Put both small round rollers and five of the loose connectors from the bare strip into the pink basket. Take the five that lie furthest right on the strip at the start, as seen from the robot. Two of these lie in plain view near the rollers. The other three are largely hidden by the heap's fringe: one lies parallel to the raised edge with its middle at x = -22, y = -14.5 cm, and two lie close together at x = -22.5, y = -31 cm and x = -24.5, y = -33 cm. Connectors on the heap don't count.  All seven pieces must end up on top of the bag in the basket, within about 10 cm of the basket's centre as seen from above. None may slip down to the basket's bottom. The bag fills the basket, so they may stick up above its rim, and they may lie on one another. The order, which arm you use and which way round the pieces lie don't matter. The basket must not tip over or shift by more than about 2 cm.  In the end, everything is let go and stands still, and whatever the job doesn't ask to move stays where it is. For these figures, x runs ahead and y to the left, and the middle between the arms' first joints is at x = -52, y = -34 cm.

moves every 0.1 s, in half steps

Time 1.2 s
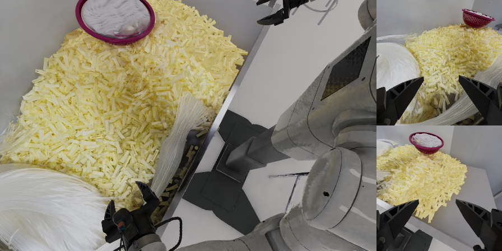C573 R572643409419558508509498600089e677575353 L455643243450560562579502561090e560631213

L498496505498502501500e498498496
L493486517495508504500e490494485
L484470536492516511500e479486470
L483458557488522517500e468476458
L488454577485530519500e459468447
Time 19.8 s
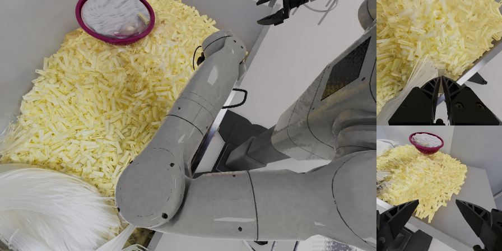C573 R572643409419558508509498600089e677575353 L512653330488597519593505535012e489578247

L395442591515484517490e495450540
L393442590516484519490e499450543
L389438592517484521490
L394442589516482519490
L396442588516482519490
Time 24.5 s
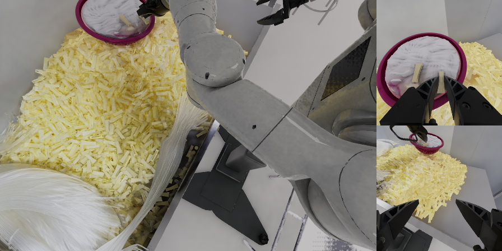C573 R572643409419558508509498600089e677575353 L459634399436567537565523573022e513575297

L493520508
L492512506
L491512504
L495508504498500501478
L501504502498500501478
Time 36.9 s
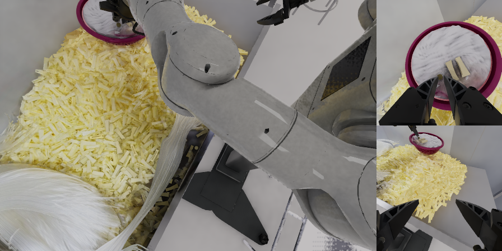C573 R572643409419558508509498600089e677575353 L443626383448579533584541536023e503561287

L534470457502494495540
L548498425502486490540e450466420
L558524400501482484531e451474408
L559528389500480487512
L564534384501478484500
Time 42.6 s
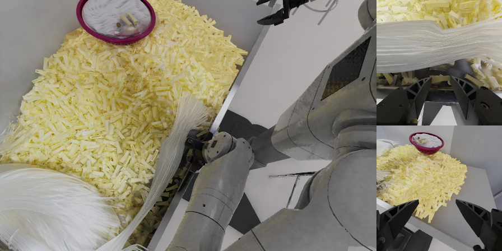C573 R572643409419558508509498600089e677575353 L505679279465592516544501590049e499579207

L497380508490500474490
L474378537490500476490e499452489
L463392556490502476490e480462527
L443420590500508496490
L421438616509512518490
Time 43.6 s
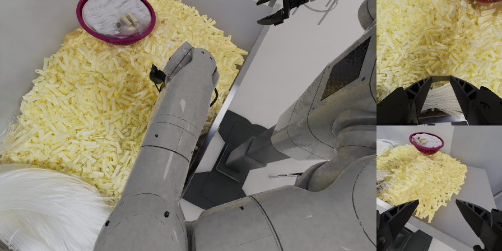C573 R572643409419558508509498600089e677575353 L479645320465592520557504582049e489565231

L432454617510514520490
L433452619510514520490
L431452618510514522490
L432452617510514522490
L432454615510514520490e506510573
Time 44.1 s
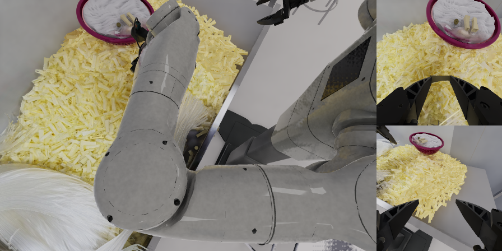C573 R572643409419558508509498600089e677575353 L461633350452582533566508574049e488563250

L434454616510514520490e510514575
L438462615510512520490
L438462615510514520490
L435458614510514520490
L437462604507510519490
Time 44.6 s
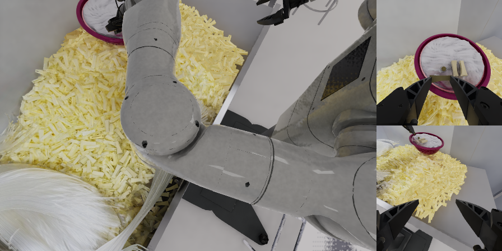C573 R572643409419558508509498600089e677575353 L444623378444569546573514567049e493565270

L444468596506510517490
L454496576503506510490e546524582
L459524558500502504490e553536581
L479548539
L489548523
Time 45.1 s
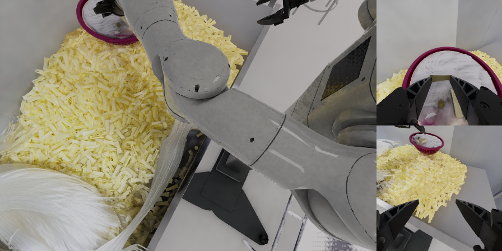C573 R572643409419558508509498600089e677575353 L433625394442564550574517564049e504570289

L494536510
L499526503
L501514502500500500514
L501506502500500500512
L501500502500502500510
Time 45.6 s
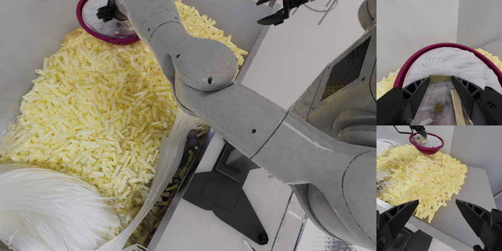C573 R572643409419558508509498600089e677575353 L433629395442564550574517565058e508573293

hold
hold
hold
hold
hold
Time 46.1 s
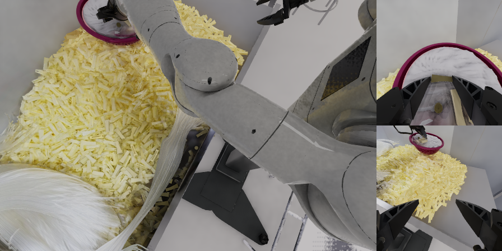C573 R572643409419558508509498600089e677575353 L433630395442564550575518564059e508573292

hold
hold
L506486499
L511474499
L518458491
L523448482
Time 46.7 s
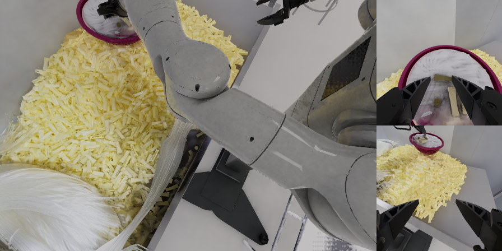C573 R572643409419558508509498600089e677575353 L436624394442564550575518564059e503570287

L537476444498496492508
L551510408494492487508
L561536384491492482505
L568542378490492480500e457534389
L569544376490492480500e469540395
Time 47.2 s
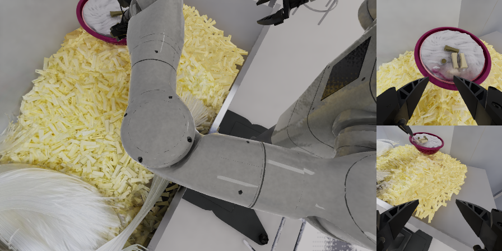C573 R572643409419558508509498600089e677575353 L450627369447574541572514568066e491570263

L573548376490492478500
L570548375490492478500
L569542376490492478500
L568544374488490479500
L567542376489490481500
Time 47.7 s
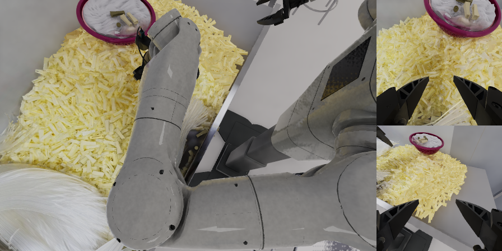C573 R572643409419558508509498600089e677575353 L469638338459586530568507573066e488574240

L570544375489490481500
L569544373489490481500
L569544373488490479500
L569544373488490479500
L571544372489490481500
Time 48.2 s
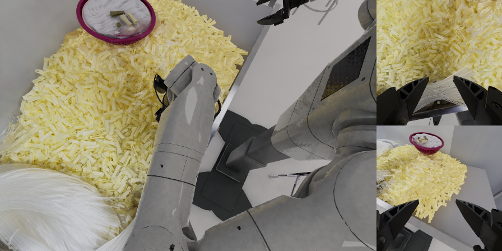C573 R572643409419558508509498600089e677575353 L486648307472594519563503577066e494575217

L573544371489490481500
L571546372489490481500
L570546375490490480500
L553558403502492499500
L537570429512494516500
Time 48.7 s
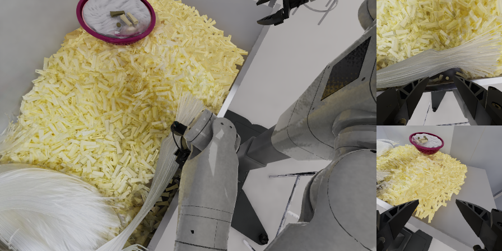C573 R572643409419558508509498600089e677575353 L500660281476596516558501582066e506575196

L534586455523498529500
L524596473529498541500
L527582482523500533500
L531570485518502523500
L523540489505502506500
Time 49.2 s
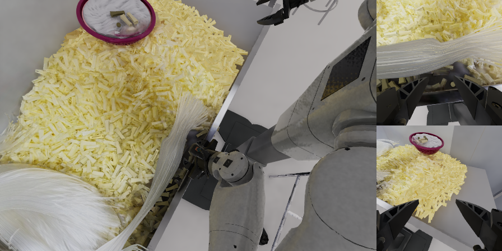C573 R572643409419558508509498600089e677575353 L502676277451580534556500583066e513581191

L512518492
L504504498
hold
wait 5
L492510502
L487520506500502500500
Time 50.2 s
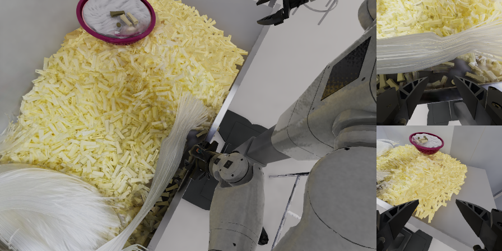C573 R572643409419558508509498600089e677575353 L503679276452581533557500582066e512582192

L480536514
L473548518501504502500
L476544519
L482534513
L488524512
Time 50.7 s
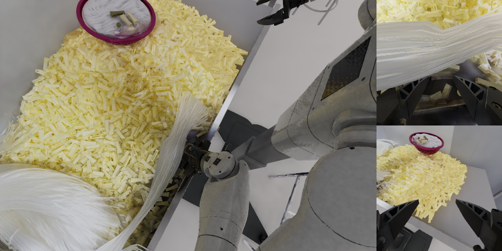C573 R572643409419558508509498600089e677575353 L497688280451581534558501581066e509587197

L489518510
L495510507502500499460
L499502503502500499460
L501500502500500500460
L501500502500500500460
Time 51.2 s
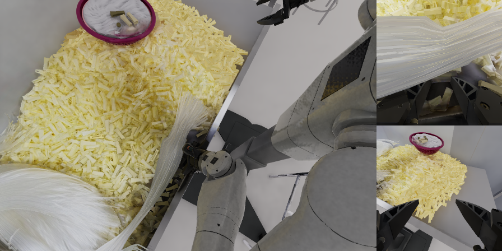C573 R572643409419558508509498600089e677575353 L496690281452581534558501581049e508588198

L501500502500500500460
L500500500500500500460
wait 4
L502486499
L502472499
L513446494
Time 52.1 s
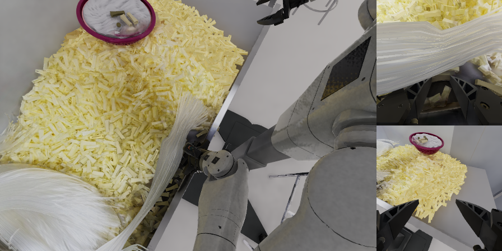C573 R572643409419558508509498600089e677575353 L497687280452581534558501581049e509586196

L523424487
L527412487496500491490
L524408486489500483490
L505406502477500467490
L496414511464500453490
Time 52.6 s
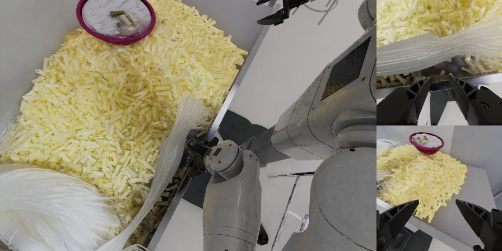C573 R572643409419558508509498600089e677575353 L505669275470593521558501581049e512576191

L474412542473504462490
L463414567482506473490e434500570
L436424607500510500490e436510580
L422442629514512520490
L431456627518512523490
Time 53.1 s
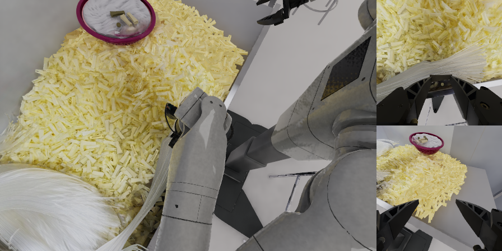C573 R572643409419558508509498600089e677575353 L494653295478596517563501578049e499577207

L430456625519510524490
L431454627518510523490
L431454627518512523490
L431454627519512524490
L433456624516512523490
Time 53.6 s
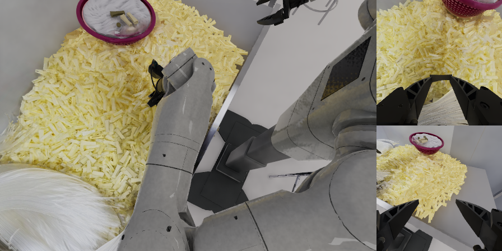C573 R572643409419558508509498600089e677575353 L476643327461586534570503572049e491579226

L434456625516512523490
L432454626518510523490
L433454624518510523490
L431454624516510523490
L433456624516510523490
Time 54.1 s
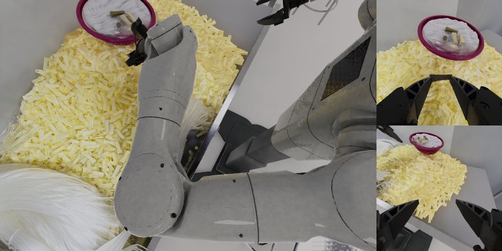C573 R572643409419558508509498600089e677575353 L458632358449570550575508566049e489579246

L435456623516512523490e509508582
L434456621516510523490e515508586
L437460622517510521490
L441464617514510520490
L440462609512508521490
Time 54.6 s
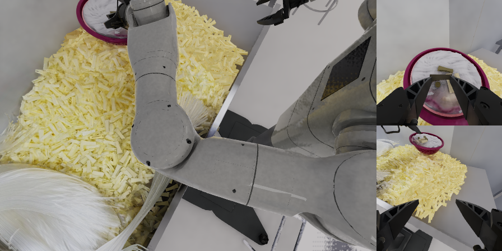C573 R572643409419558508509498600089e677575353 L441622389443551564579514560049e494579268

L449488587509504514490
L456516566503502507490
L471536541
L482544527
L494538514
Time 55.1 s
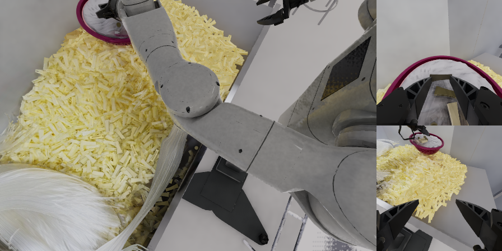C573 R572643409419558508509498600089e677575353 L432626401442547567579515559049e503580286

L500528504
L503514501500500500514
L500506500500500500512
L500500500500500500510
hold
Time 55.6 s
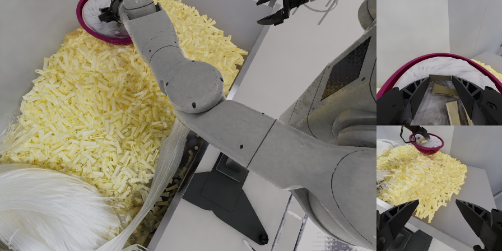C573 R572643409419558508509498600089e677575353 L432630402442547566579515559059e505581288

hold
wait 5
L504488500
L511476499
L518458491
L521446483
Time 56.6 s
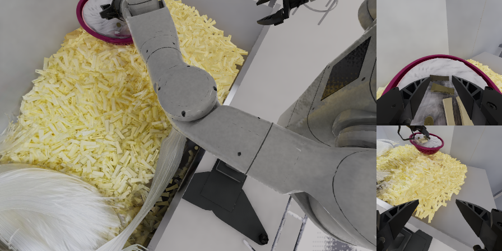C573 R572643409419558508509498600089e677575353 L435625400441547566579516559059e501579282

L540474449494516501470
L560506422485530501470
L561530392479536502482
L568532389479540502500
L570534384478542500500e476488374
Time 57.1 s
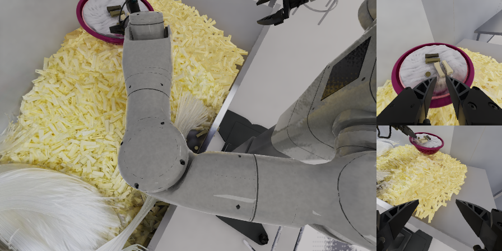C573 R572643409419558508509498600089e677575353 L453629379463558572593523530030e489575255

L570534384476542501500e488488384
L571534385478542500500
L576538385476544501500
L571534385476544501500
L572532387476544501500
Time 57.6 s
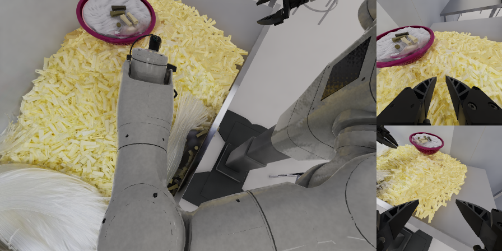C573 R572643409419558508509498600089e677575353 L474640350493574567596524485030e489569231

L570532388476544501500
L571532390474544501500e514484442
L571532390474544501500e517490447
L575534393478544500500
L576536390478544500500
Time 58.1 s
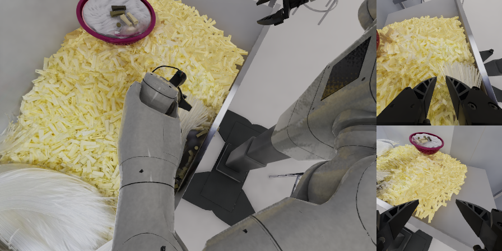C573 R572643409419558508509498600089e677575353 L492649325515586549582517446030e492565218

L576534390476542501500
L576534390478540500500
L576534392478540500500
L558546414486532503500e516518468
L543558437496524506500e515528471
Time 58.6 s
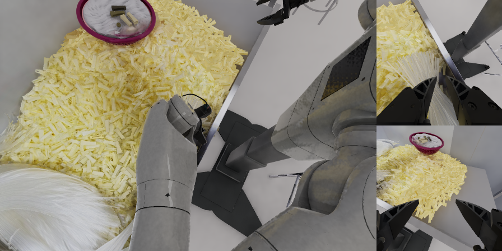C573 R572643409419558508509498600089e677575353 L510660297526594524556506417030e496564210

L530574461505512506500
L519582480512506506500
L510564488509502505500
L505546491505500502500
L501520497
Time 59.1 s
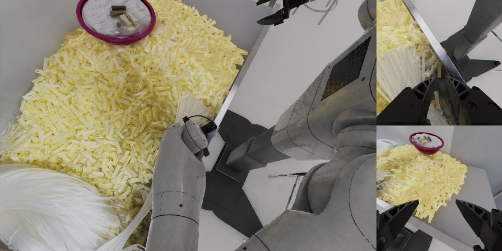C573 R572643409419558508509498600089e677575353 L514675294522593530551515415030e497570207

L500510496
hold
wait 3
L500512504
L501522511501498502500
L503542516
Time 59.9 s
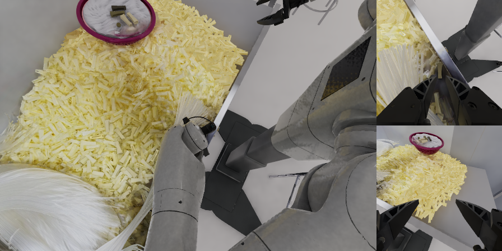C573 R572643409419558508509498600089e677575353 L513678295521592532552517416030e496571209

L505556520497498499500
L508552516
L511540513
L507530510
L506524508
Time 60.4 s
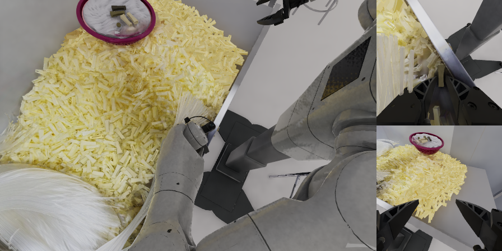C573 R572643409419558508509498600089e677575353 L515689299522593531552515416030e494577217

L504512505500498500470
L503504501500498500470e503508496
L500500500500498500484
L502500499500500500490
L502500499500500500490
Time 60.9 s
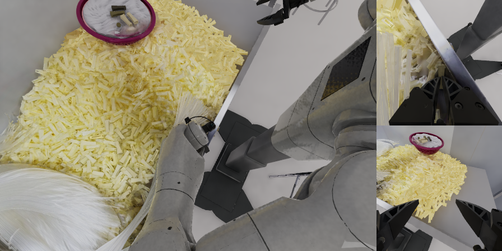C573 R572643409419558508509498600089e677575353 L515690299521593531553516417011e494578217

L502500499500500500490
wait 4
L500486500
L500474500
L498444501
L497420504
L501390506493500495490
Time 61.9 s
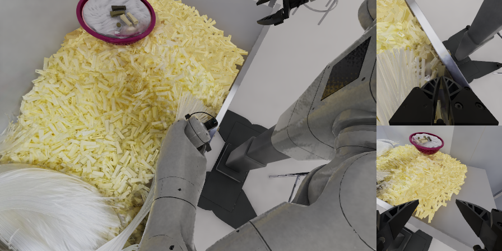C573 R572643409419558508509498600089e677575353 L516678298523593529553513416011e494573213

L499372507485498492490
L468380540490488494490
L446400562496476495490e491482518
L418424582507462501490e494502514
L410442595518452505490
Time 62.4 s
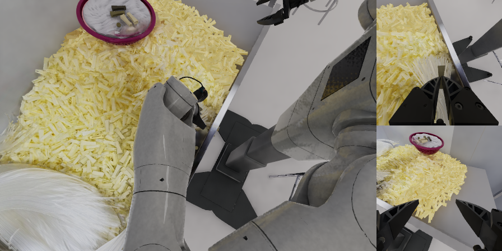C573 R572643409419558508509498600089e677575353 L504653311521593531571507430011e493567216

L405452593519446506490
L407450592519446506490
L406450595521446506490
L409452596521446506490
L410454595521444506490
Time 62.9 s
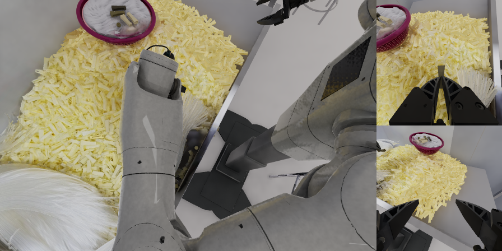C573 R572643409419558508509498600089e677575353 L479640335493586551595522477011e491573223

L412454594522444505490
L415454595521444503490
L417456594521444503490
L421456598521446503490
L418456597519448502490e505522615
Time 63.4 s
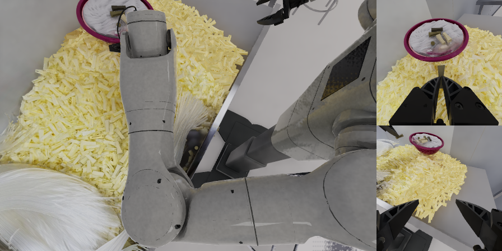C573 R572643409419558508509498600089e677575353 L456628355463575554593527527011e490585241

L415452599520448504490
L413448600521448506490
L426456594517456503490
L430462590514462502490e537450631
L440484574511474504490e536444607
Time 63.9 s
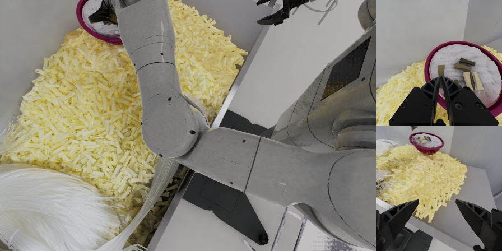C573 R572643409419558508509498600089e677575353 L433618379438565543570521569011e497582275

L453508558504488505490
L468528535
L480532523
L491528513
L497520504
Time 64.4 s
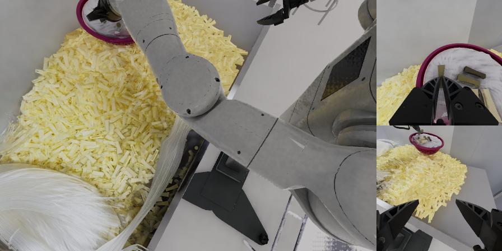C573 R572643409419558508509498600089e677575353 L426625387435564541567521571011e505577289

L499508503500500500514
L500504500500500500513
L500498500500500500510
hold
hold
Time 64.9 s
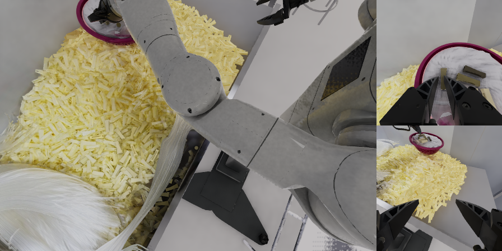C573 R572643409419558508509498600089e677575353 L427626387436564541567521571022e505578289

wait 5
L505488502
L511476504
L517458498
L522450490
L540478458496504495500
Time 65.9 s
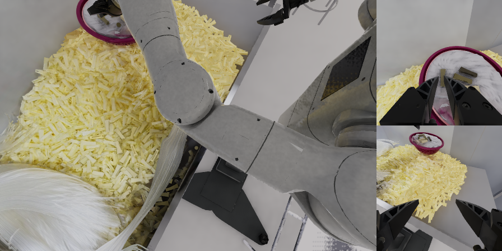C573 R572643409419558508509498600089e677575353 L431618385436565541567522571022e501578283

L557510430490506489500
L570540406487508482500
L576548396484510481500e464532398
L577550394484510481500e468516398
L573546389481510485500
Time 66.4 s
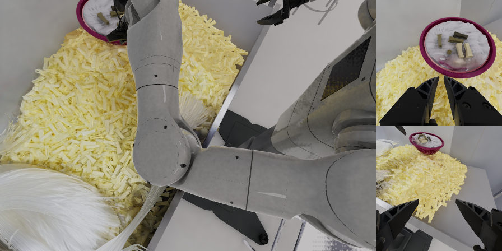C573 R572643409419558508509498600089e677575353 L450627361450579536576519562022e493585260

L576546390481510483500
L579550393482510482500
L578548391482510482500e486474411
L580548390482510482500e488460412
L571538390481508485500
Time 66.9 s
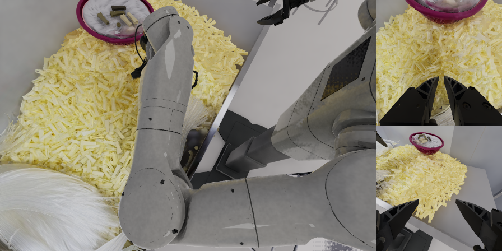C573 R572643409419558508509498600089e677575353 L470638337467591527584515553022e490583241

L572538392481508485500
L576542392482510482500
L576544392482510482500e508466429
L577548389482508482500e510460433
L574540391481508485500
